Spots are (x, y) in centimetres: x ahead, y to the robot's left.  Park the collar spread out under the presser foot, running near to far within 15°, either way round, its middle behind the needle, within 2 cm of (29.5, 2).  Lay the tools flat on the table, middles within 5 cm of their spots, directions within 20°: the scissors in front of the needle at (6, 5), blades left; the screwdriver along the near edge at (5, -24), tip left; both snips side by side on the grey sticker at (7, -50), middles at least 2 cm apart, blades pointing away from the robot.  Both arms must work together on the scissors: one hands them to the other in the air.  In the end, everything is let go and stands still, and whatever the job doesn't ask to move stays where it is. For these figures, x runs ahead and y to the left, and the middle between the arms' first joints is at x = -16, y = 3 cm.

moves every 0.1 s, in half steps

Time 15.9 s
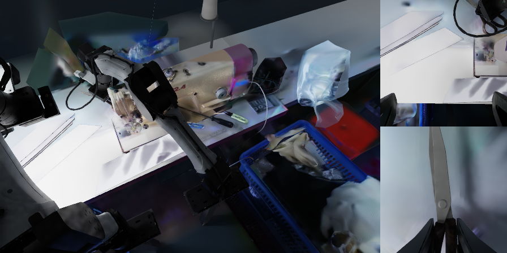C558 R413667384466593513539502592024 L412602314479589540589500546098

hold
hold
hold
R494468495501502507490 L509510500499494497460
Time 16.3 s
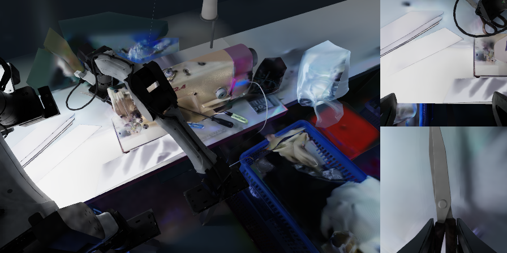C558 R413667384466593513539502592024 L412602314479589540588500547089

R489438491505502513490 L516522499498488495460
R487436490504502515490 L516522499498486495465
R482402487510504522490 L516518499500484496485
R473366488513504530490 L514514498502480496492
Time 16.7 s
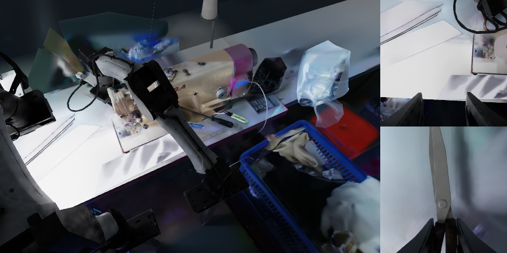C558 R414667383466593513541502591024 L414607313481591536586497551045

R469342486517504536490 L519518498502478496500
R466362487514502533490 L512512499502482496500
R469394486510500526490 L504502500503486499500
R472404480508500526490 L505508498503484499500
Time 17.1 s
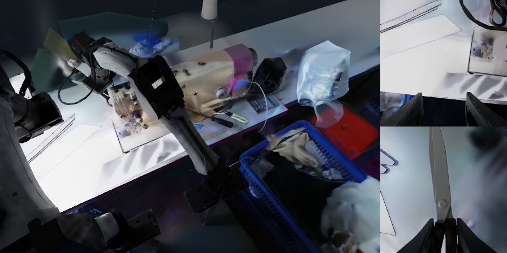C558 R412653383458589519542500591024 L417609313482592534582495557044

R474396475507502527490 L514518498501482498500
R472370470509502533490 L521528497500480496500
R470366475511502534490 L514516498501482498500
R469354477512502536490 L512516497503480499500
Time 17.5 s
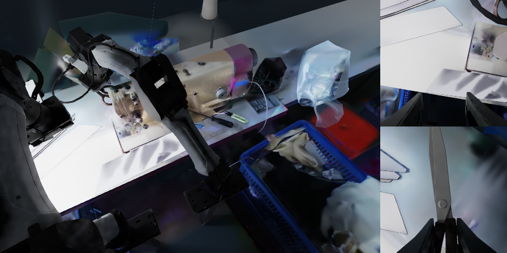C558 R411647380453586521543502590024 L420614313483594531578494562044

R474358475512502536490 L513518500503478497500
R477360470510502535490 L519526498502476496500
R479380473508500530490 L512516497502480496500
R483372470510498531490 L512516499501480498500
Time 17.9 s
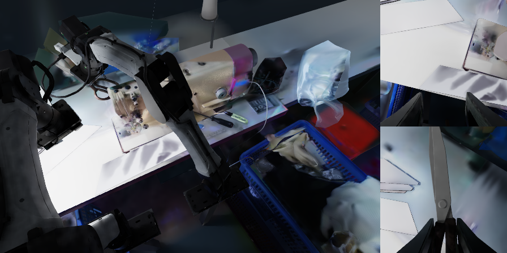C558 R409635378446580525545502589024 L424618313483594528573492568044

R488366468509498533490 L512518497501478498500
R494352464511498534490 L520526496500476496500
R493366466510498531490 L513518495501480498500
R507370461509494528490 L512518497501478498500
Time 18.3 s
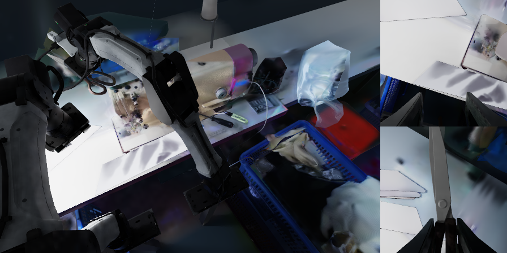C558 R410622375440575528545503589024 L427622313484595525566491575044

R518378455508492526490 L515522496501476498500
R528382453507490523490 L520528496500476496500
R544386447506488520490 L523536493499470493500
R555390446507486519490 L527540495499466493500
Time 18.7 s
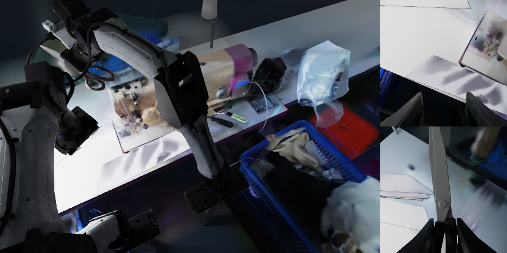C558 R413612371435571527543504590024 L430627313485596522559491580044

R568408443505482513490 L531544494499464493500
R577420447506482511490 L533546495499462493500
R581436451505482509490 L530544496501460494500
R583446448504480506490 L528544495501458494500
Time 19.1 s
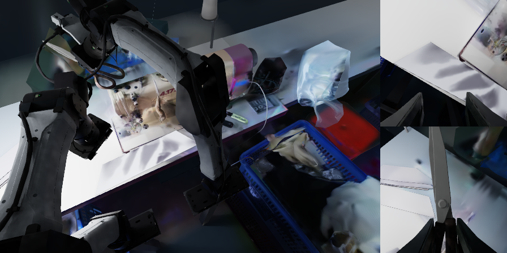C558 R424604365433570524538504593024 L437635312487598517546491588044

R581454447505480504490 L528544495499458493500
R581460447506478505490 L531546494499458493500
R581468447505478504490 L531548494497458492500
R583474448505476504490 L533552495497458492500
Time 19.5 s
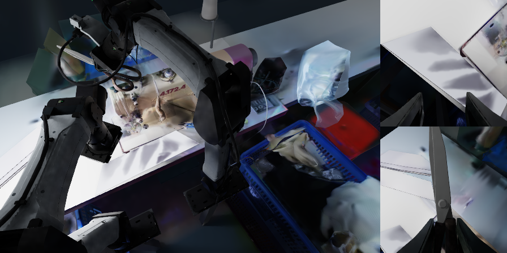C558 R439602359433572520531503595024 L444643312490599513528490596044

R582480450505476502490 L532552497495458491500
R581488449504474502490 L535554496495458491500
R581492449504474502490 L535552496495458491500
R578496450502474501490 L537554495493458490500
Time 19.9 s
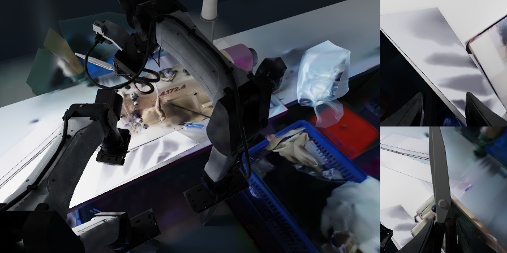C558 R452603356434574516526502597024 L448651312491599510512491599044

R578502450502474501490 L539552496494458489500
R578502450502474501490 L541554497492458488500
R549496454501476503490 L528536495495470491500
R545496455500478504490 L527534495493472492500
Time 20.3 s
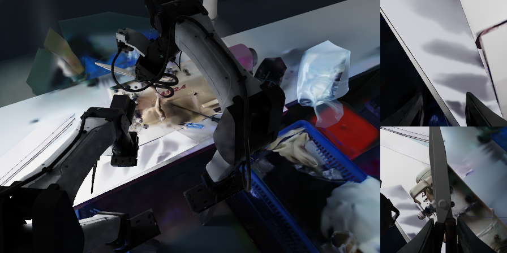C558 R466607353437577511519501598024 L455659313495600507493493600044

R540496457500480504490 L524530496492472494500
R542498456500482504490 L526534492490474493500
R531490461502486505490 L518528489489480495500
R522488462501486507490 L515522487491482496500
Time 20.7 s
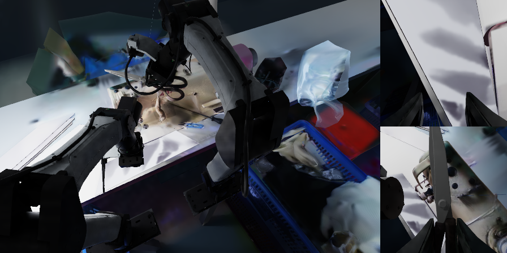C558 R472609351438578509514500599024 L458663314498600505483495598044

R517490462498486508490 L514520489491486496500
R518492464498488508490 L513520486490486498500
R516492465497490507490 L512520483488488497500
R513490466498490508490 L510518483488490497500
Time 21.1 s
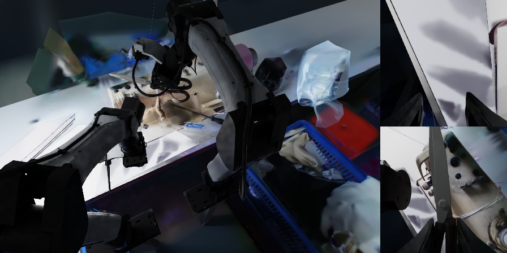C558 R475610350439579507511500599024 L460664315499600504478496597044

R513488466498490508490 L510518483490490498500
R513488466498492508490 L510518483490490498500
R510488467498492508490 L511518481489492499500
R503488469498492510490 L506514481489494499500
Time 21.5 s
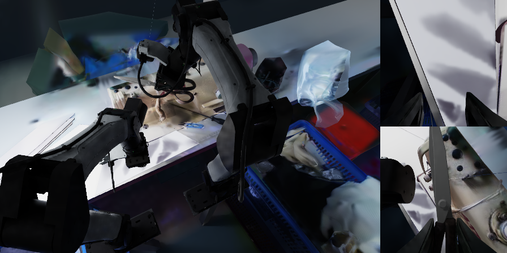C558 R479610349440580507510499600024 L461666315501600503473498596044

R498486471498492510490 L502510481489496499500
R495486472496494509490 L500508480491496500500
R495484473496494509490 L498508479491498500500
R495484473496496509490 L498506479491498500500
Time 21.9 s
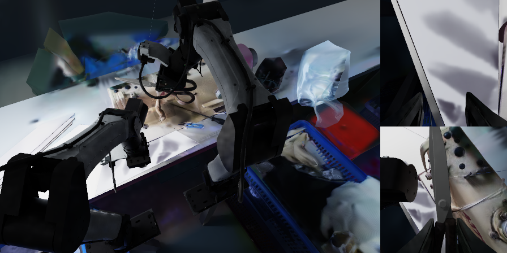C558 R479611349440580506508499600024 L462667315501600502472498596044

R494482475498496510490 L499506482491498500500
R495484478498496510490 L499504484493498501500
R496488485498498508490 L500502487493500501500
R497496492 L498500490
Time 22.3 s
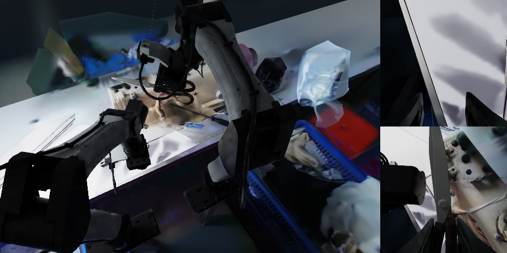C558 R478608346437577504507500600024 L462667313501600500471501596044

L500500496
R499504502
hold
hold
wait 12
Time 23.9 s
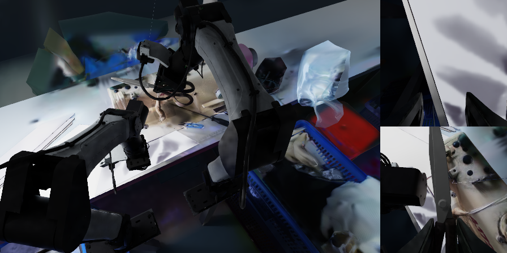C558 R478608345436577504506501600024 L462668313501600498471502596044

hold
L501516498
L502530496
L502540495498500499500
L502542492
L502536495
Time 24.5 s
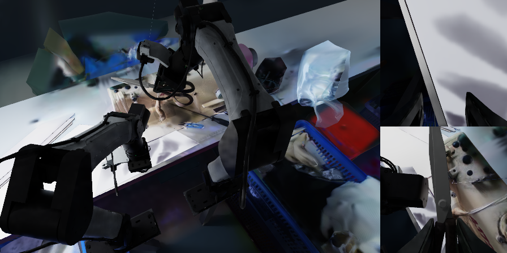C558 R478608345436577504507501600024 L462672312500600497472503596044

L503530497
L502528496
L502528496
L500528496
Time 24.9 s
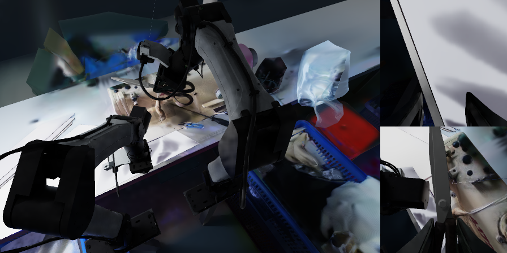C558 R478608345436577504507501600024 L462675312501600497472503596044

L500526496
L501520494
L501514494
L501514494
L499514493
L501514494
L499514493
L499514493
L500514491
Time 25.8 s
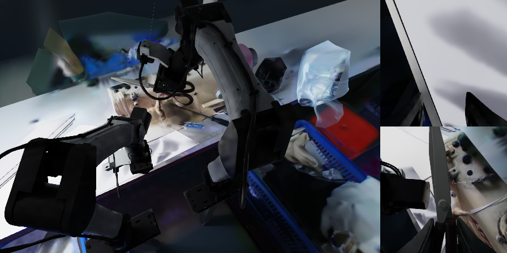C558 R478608345436577504507501600024 L462676313501600497472503596044

L500514491498498499460
L500514491498496499460
L500514487494498499478
L499512488496498500493
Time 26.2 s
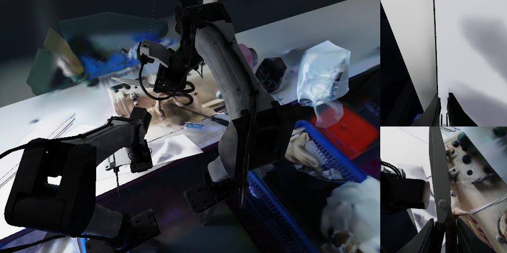C558 R478608346436577504507501600024 L462676313500600499472501596008

L499512488496498500493
L499512488496498500493
L499504488
L499496488
L499492488
L499486488
L499486488
L499486488
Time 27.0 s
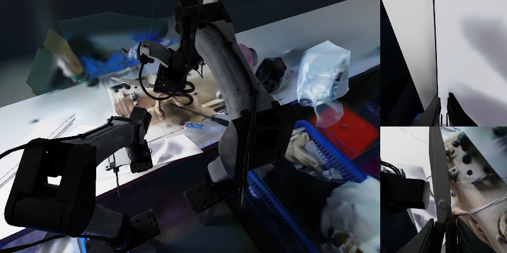C558 R478608346436577504507501600024 L462676313501600498472502596008

L498488490
L500488491
L500488496
L499490502
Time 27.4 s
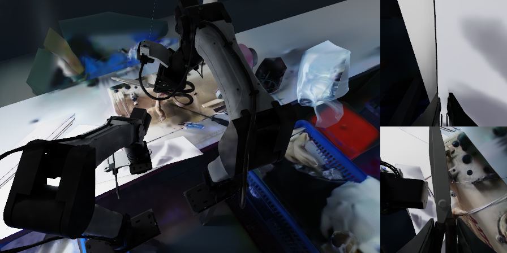C558 R478608346436577504507501600024 L462676311501600495471505596008

L501492507
L501496507
L501498507
L500500504
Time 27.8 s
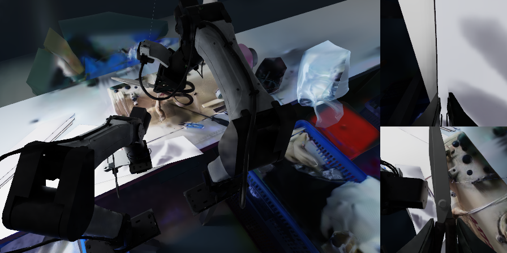C558 R478608346436577504507501600024 L462675311501600496471504596008

L500500504
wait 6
L490500498500510500493
L477500492500522500493
L465500484502536501493
L452502476500546500493
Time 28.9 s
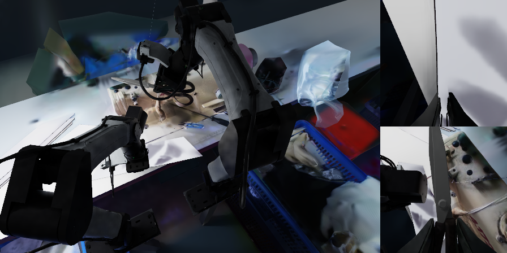C558 R478608346436577504507501600024 L460673312501600499480501598008

L447506467497554501493
L448508465497560503493
L453508468495564502493
L457508469495564502493
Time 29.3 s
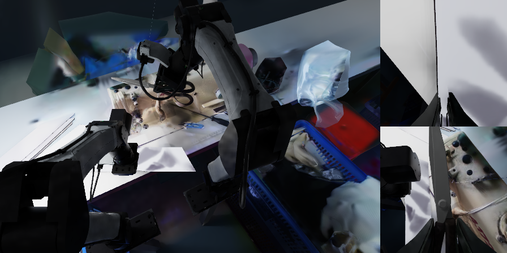C558 R478608346436577504507501600024 L453673310501600500500500600008

L459510475495564502493
L465510475495564502493
L469510481495566502493
L474510486495564502493
